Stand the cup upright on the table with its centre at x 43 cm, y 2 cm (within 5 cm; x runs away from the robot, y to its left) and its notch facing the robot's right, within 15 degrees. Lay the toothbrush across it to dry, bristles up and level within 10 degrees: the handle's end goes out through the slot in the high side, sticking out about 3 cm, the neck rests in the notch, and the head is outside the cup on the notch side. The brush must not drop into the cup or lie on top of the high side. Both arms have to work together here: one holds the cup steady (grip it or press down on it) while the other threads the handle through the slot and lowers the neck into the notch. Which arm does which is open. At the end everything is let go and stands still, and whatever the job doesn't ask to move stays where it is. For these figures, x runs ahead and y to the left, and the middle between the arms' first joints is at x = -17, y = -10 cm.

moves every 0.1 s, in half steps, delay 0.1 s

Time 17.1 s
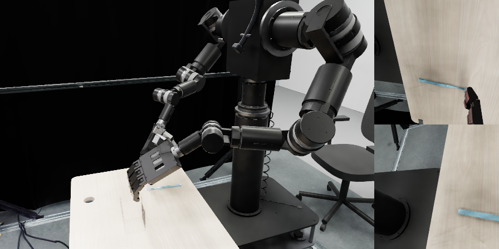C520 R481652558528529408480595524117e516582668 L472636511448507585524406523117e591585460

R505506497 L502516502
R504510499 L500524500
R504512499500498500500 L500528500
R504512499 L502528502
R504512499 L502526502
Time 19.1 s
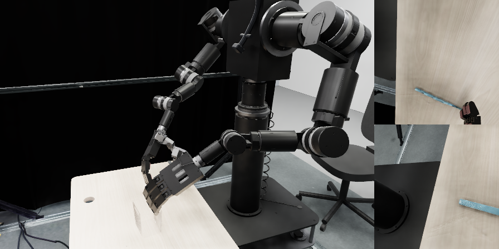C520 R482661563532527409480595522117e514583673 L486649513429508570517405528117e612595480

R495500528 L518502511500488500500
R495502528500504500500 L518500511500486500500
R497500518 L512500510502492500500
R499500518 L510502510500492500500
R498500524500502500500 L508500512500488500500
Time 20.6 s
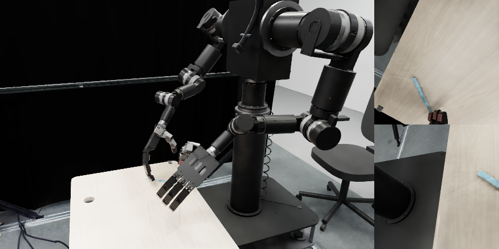C520 R480661583524528407482595524117e518591692 L493649522409507541507405532117e623593517

R499502518 L499500514500492500500
R497500526500502500500 L499500518500488500500
R497500528 L498500522500488500500e491492525
R497500528500504500500 L498502520500488498500e489496518
R495500528 L498500520500488500500
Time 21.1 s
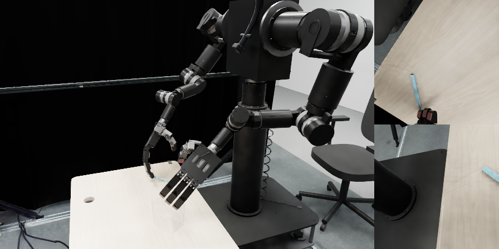C520 R479661589522528406482595524117e519592698 L493650527405507531503405532117e622591525

R497502518 L499498514500492500500
R497502518500502500500 L497500518500492500500
R497500526500504500500 L492500521500486500500e477500504
R497500530 L491500525500488498500e472500499
R497502528500504500500 L490498523498490500500
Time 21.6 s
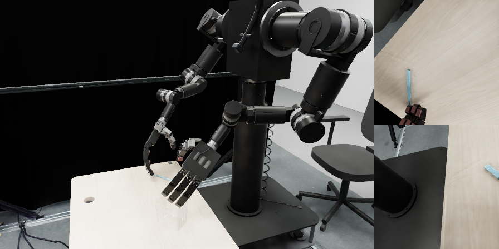C520 R478661595519527406483596524117e521593703 L492650531402507519499405532117e618589530

R495502528 L492498523500488500500
R498502520 L493498517500492500500
R497500518500502500500 L491498517500492500500e473502493
R496500524 L488500522500488500500e463500493
R497500528500504500500 L486498524498488500500
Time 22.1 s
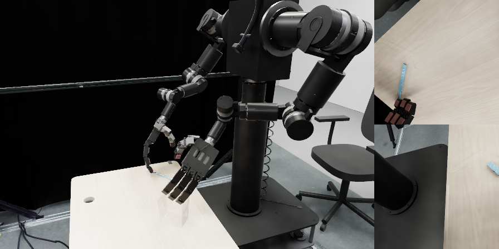C520 R477661601517527405483596524117e522593709 L490650537401508509496405531117e611588533

R497500528 L485498526500488500500
R497502528500502500500 L485498528500488500500
R496502520 L491500519500492500500e464496496
R497500518502502500500 L489498518500494500500e463498489
R496500522502504500500 L484498520498492500500
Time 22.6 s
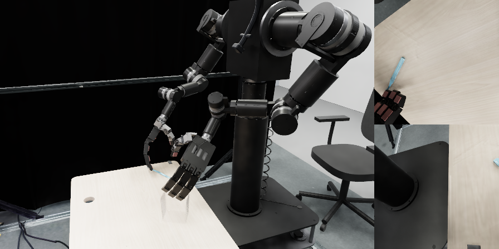C520 R476661608515527405484595525117e524593714 L487650543400508498492405531117e600585536

R498500524 L483498525500490500500
R498500524500502500500 L483498527500490500500
R495500526 L483498525500490500500e418486469
R496500524500502500500 L480494519498492502500
R497502518 L483480503
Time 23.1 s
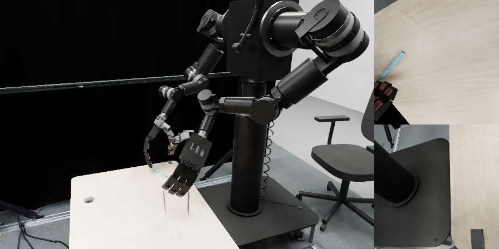C520 R475661614513528405484595526117e525593719 L484650549401508487488405528117e585580534

R500502512500502500500 L487468494
R498500512 L496474497
R498500512 L498474498
R498500512500502500500 L498474498
R498500512 L498474498
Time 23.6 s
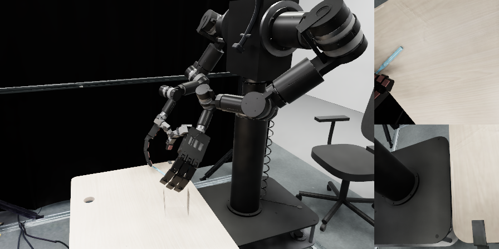C520 R475661618511528405485595526117e526593722 L482643549401508487489405530117e578580529

R498500512 L498472498
R498500510 L498478498
R498500512500502500500 L498480498
R497500516 L499476496500502500500
R499500516500502500500 L497472495
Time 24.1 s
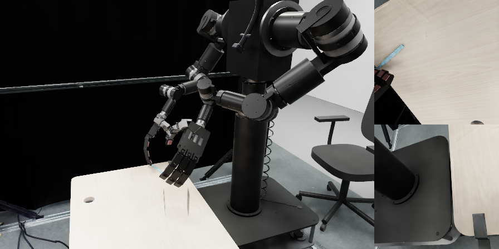C520 R474661621510528404485595526117e527593725 L482637548401508487489405530117e578581526

R497500516 L497472495498502502500
R497500516500502500500 L499474496
R498500514 L501478496500502500500
R499488506 L501490494498506500500
R498476500 L501498492496510499500
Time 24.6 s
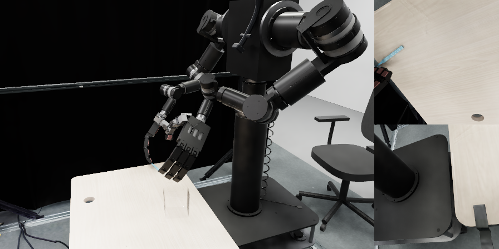C520 R474661624509528404486595526117e528592728 L482630547401507490490406532117e578582523

R499474496500502500500 L503502492494510499500
R499474496 L504502491494510501500
R499472496 L503502492496510501500
R499472496 L505502493496510499500
R489490504500508498492 L506502491494512499500
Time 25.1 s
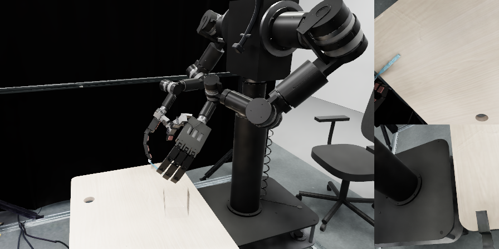C520 R474653623508528404486595526117e527592727 L482630545400507500493408538117e580585517

R479508513500514498492 L504502487494514499500
R481512515500514498500 L506504487494516499500
R481512515500514498500 L506504487492514501500
R488508508500508498500 L504502491494508501500e523512494
R490508508500508498493 L503502492496508499500e527512497
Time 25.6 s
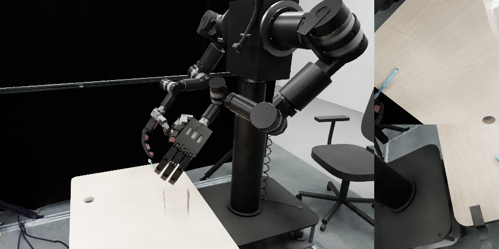C520 R469655626497528404491596528109e529593727 L484631542401508512498410544117e583588509

R484512511500512498493 L507504493496512499500
R483516513500512498500 L506502491494512499500
R481514513500514498500 L506504489494512499500
R483514513500512498500 L504502489496512501500e524512482
R483514513500512498493 L504504489494512499500e529512487
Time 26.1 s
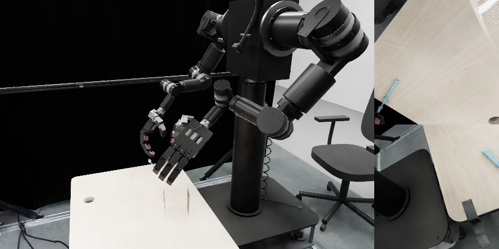C520 R464658630487528405496596529102e531593725 L485631540403510523503413549117e587591504

R481514513500514498493 L508506489494512499500
R483514513500512498500 L506502489494512501500
R483514513502512498500 L506502491494512499500
R484512511500512498500 L504502491494512499500
R484512511500512498492 L504502489494512499500e526508488
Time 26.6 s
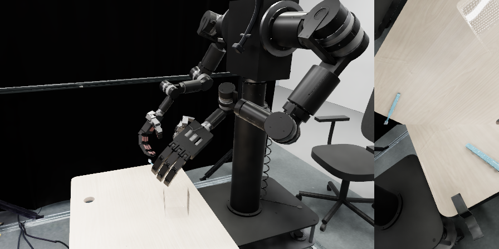C520 R459662633476529407501596530095e532594723 L487632537407512534508416553117e592593498

R481514515500512498492 L504504489494512499500e530510489
R481514513500512498500 L506504491496512499500
R483514513500514498500 L506502491494512501500
R484514511500512498500 L506502489494512501500
R483514513502512498493 L506504489494512499500
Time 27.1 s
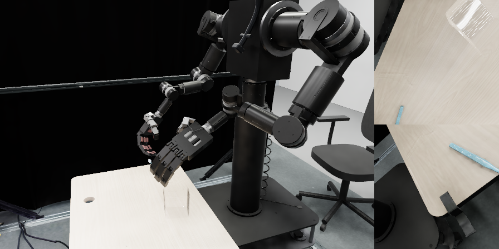C520 R454666637465530411507595529086e533594721 L488633534412515544515419557117e597594492

R481512513500512498493 L504504489494512499500e521504485
R484514511500512498500 L504502491494512499500e523504486
R481514513500514498500 L506504489494512499500
R484512511500512498500 L504502489496512501500
R483514513500512498493 L504502489496512499500
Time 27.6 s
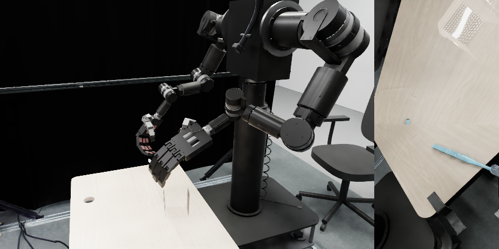C520 R450669640455531417512595529079e533594718 L489634532418519554521422559117e600595485

R481514513500512498493 L506502489494512499500e515500482
R481514513500512498500 L504502489494512501500e517502485
R481514513500514498500 L506504491494512499500
R484512511500512498500 L506502491494512499500
R484512511500510498493 L504502491494512499500
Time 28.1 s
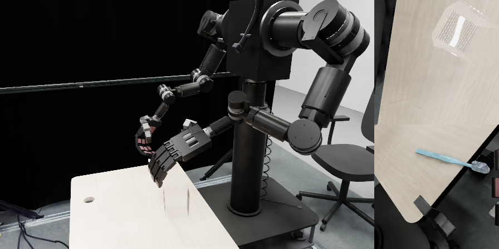C520 R444673644445532423517595527072e532594715 L491635529425522562528426561117e603594479

R481514513500512498493 L504502489494512499500
R481514513500514498500 L504502489494512501500e514498478
R481514513500514498500 L504502489494512501500e516498480
R484514511500510498500 L506504491494512499500
R491518504500508500492 L506502489494512499500
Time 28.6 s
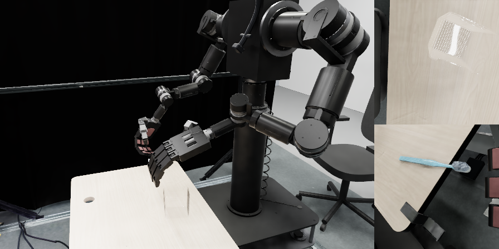C520 R440677647437533430522594525064e530594711 L492636526433527570535429561117e605593472

R494524501500508500492 L504502489494512499500
R496528501502506498500 L504502489494512499500
R494526501500506498500 L504502489494512501500e513496482
R494522499 L504502491494512501500e515498486
R500522498500502500491 L505504493496510499500
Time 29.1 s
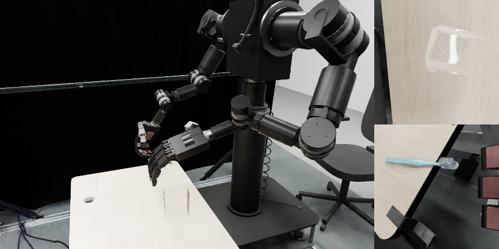C520 R437684648432534435524594524056e528594707 L493636524443532575543433561117e605591465

R505526495502502500491 L503502492496508499500
R506526491 L503502492496508499500
R504524491 L503500492496510499500
R503524492 L503500492496510499500
R503522494 L501500492496508499500e511500496
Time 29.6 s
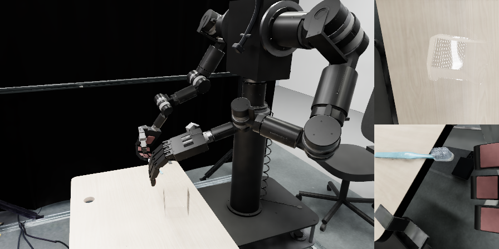C520 R438691646432534436524594524046e526593704 L494637522450535579548435559117e606589459

R505520495 L501502494496506499500e514502501
R503516494 L503502496
R500508498 L506502491496510499500
L506504487492518501500
L504502487492516501500
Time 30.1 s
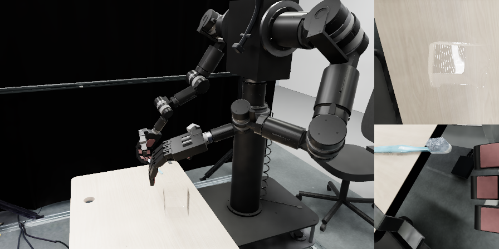C520 R439694645432534435524594524046e524593702 L495637520457539582553437557117e607587456

L504502489494514499500
L504502489494512499500e507494485
L504502489494512499500e512498492
L505502493496510499500
L502502490496508499500
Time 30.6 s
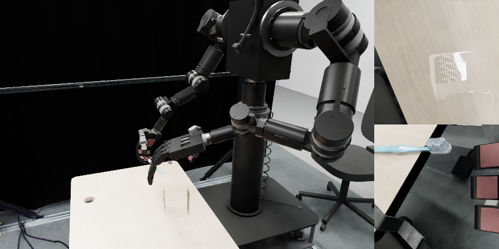C520 R439694645432534435524594524046e524593702 L497638517469545584560441554117e607584449

L503502492496508499500
L503500492496508499500
L501500496498506500500e508500499
L501500496498506502500e511504504
L505502497498504500500
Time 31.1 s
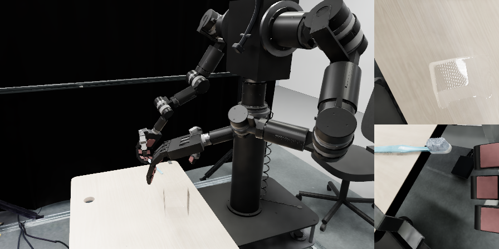C520 R439694645432534435524594524046e524593702 L497638515475548584564443551117e606582446

L503502494498504500500
L501500496498506500500
L501502496496506499500
L501500496498504500500e508502503
L503500496498504500500e511504504
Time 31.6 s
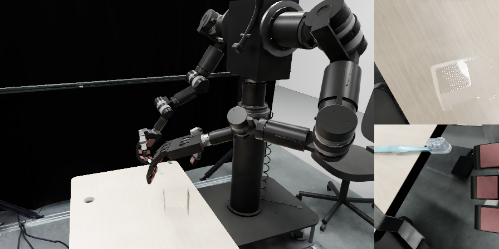C520 R439694645432534435524594524046e524593702 L498639514479550584566444550117e605580443

L503502496498504500500
L501502496498506500500
L501500496498506500500
L501500494498504500500e504500499
L503500496498504500500e508504503
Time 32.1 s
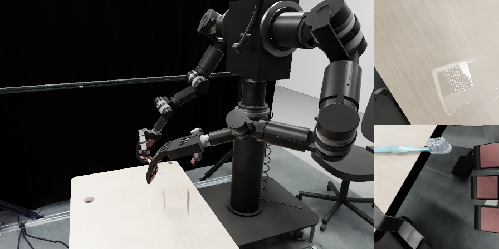C520 R439694645432534435524594524046e524593702 L498639513484552584568445548117e605579442

hold
hold
hold
hold
R505502495 L502512498500494500500
R508504487 L504524499500486500500
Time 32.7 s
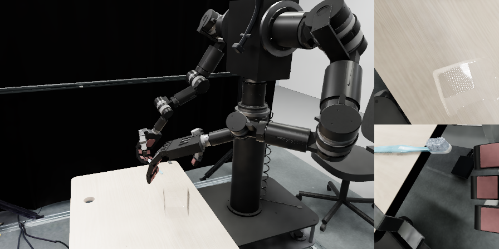C520 R439695645432534435524594524046e525593701 L499639512484552584568445548117e607580443

R509506485 L508528501500484500500
R508506487 L508528501500486500500
R505504493 L506518501500492498500
R505502493 L504518503500496500500
R506502491 L502524500500494500500
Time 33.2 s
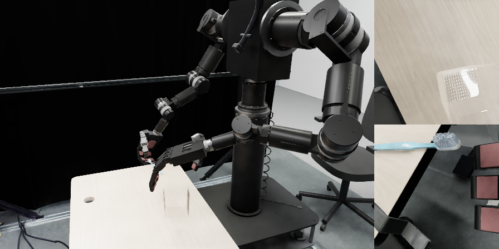C520 R441696642432534435524594524046e525593699 L500646512475553581563445555117e614587453

R506504489 L506528501500494498500
R506504491 L504526503500496500500
R506504491 L502528500500494500500
R505502495 L502516500
R503502494 L502516502
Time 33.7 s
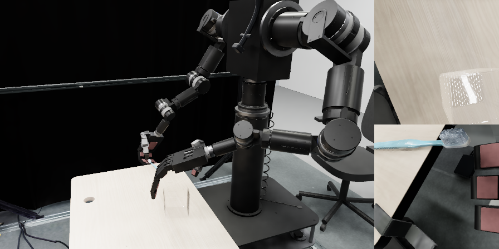C520 R442697640432534436524594524046e525593698 L500652512470553580559445559117e617590459

R503502494 L500524500
R503500494 L502526500
R503500494 L502526502
R503502494 L500528502
R503502494 L500526500
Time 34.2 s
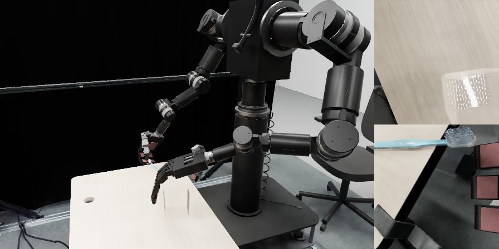C520 R443697639432534435524594524046e525593697 L500659512470553580559445559117e618591463

R503502494 L502526500
R503502494 L502528502
R503500494 L500528502
R503500494 L500526500
R503502494 L502526500
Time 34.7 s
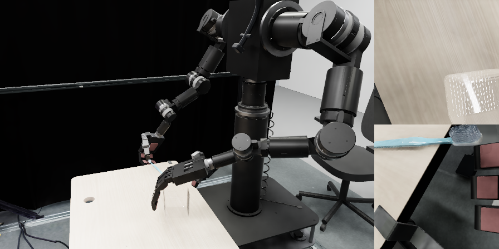C520 R444697637432534435524594524046e525593696 L500666512470553580559445559117e618593467

R503502496 L502526500
R502500498500498500490 L500524502
R500500498500498500490 L500524502
L502522500
L502518500
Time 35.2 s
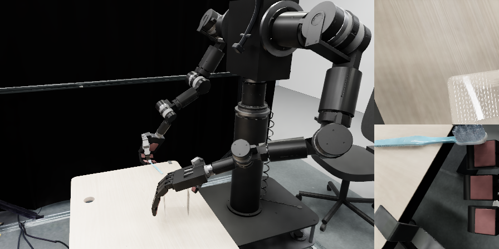C520 R444698636432534435524594524036e525593695 L500673512470553580559445559117e618594472

L500516502
L500516502
L500514500
R500500500500500500490 L500512500
R500500500500500500490 L500512500
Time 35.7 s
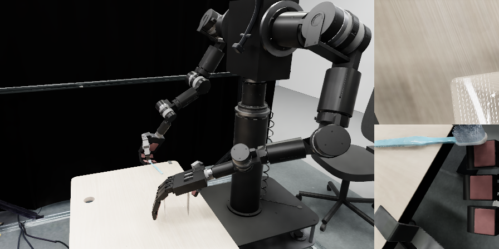C520 R444698636432534435524594524031e525593695 L500677512470553580559445559117e618595476

L502510502
L502508502
L500508500
L500508500
L500506502
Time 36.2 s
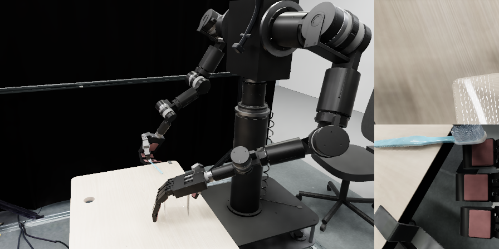C520 R444698636432534435524594524025e525593695 L500680512470553580559445559117e618595478

L500506502
L500506500
L500506500
L500504500
R500500500500500500490 L498502500500500500493
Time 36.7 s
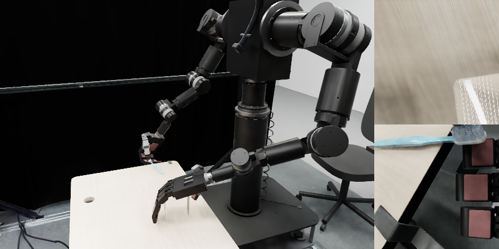C520 R444698636432534435524594524025e525593695 L500681512470553580559445559117e617596480

R500500500500500500490 L498502500500500500493
L498502500
L496500501500500500493
L496500501500500500494
L496498499
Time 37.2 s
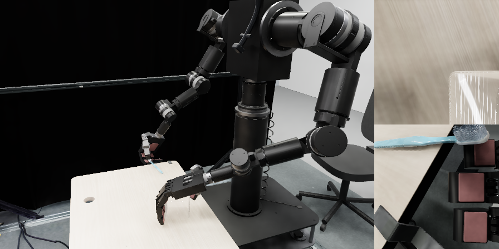C520 R444698636432534435524594524015e525593695 L499681512470552580559445559104e616596480

L496498499500500500493
L496498499500500500493
L496500499
hold
hold
